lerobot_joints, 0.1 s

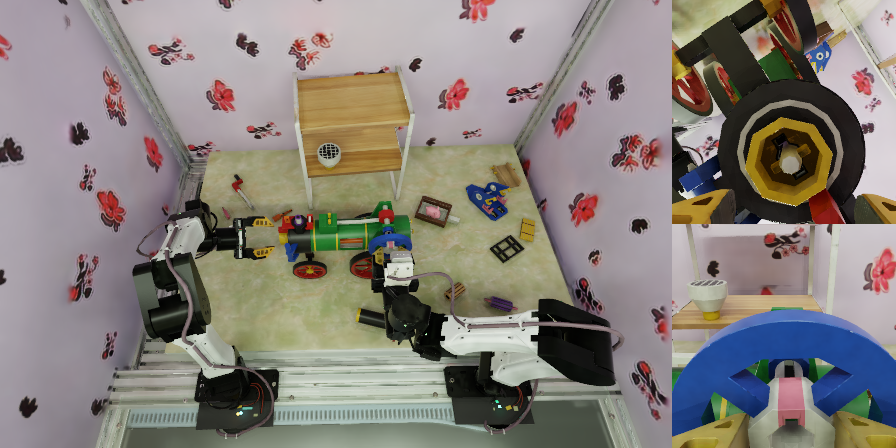R joints 72 78 29 51 71 -3, 246 -70 228, 100 1 -1, 1 -100 4, 34. L joints 13 99 66 -58 71 -52, 331 226 164, 23 -91 -33, 83 1 56, 52. Camera -129 44 961, 53 1 -85, -1 -100 -2
{"right_j1.pos": 71.9, "right_j2.pos": 78.1, "right_j3.pos": 28.9, "right_j4.pos": 50.7, "right_j5.pos": 71.1, "right_j6.pos": -3.4, "right_grip.pos": 36, "left_j1.pos": 12.8, "left_j2.pos": 99.4, "left_j3.pos": 66.3, "left_j4.pos": -57.6, "left_j5.pos": 71.0, "left_j6.pos": -52.5, "left_grip.pos": 56}

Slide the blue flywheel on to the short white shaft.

{"right_j1.pos": 71.6, "right_j2.pos": 78.1, "right_j3.pos": 29.5, "right_j4.pos": 49.9, "right_j5.pos": 70.9, "right_j6.pos": -2.9, "right_grip.pos": 0, "left_j1.pos": 12.8, "left_j2.pos": 99.4, "left_j3.pos": 66.3, "left_j4.pos": -57.6, "left_j5.pos": 71.0, "left_j6.pos": -52.5, "left_grip.pos": 55}
